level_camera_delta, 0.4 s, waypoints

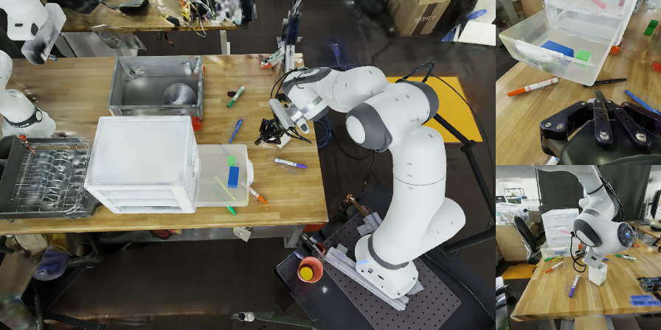R 52 1126 657, -75 56 -35, -42 1 91, 0. Camera 1229, 1 90 44, 100 -1 0

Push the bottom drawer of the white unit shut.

R452506447507518485500
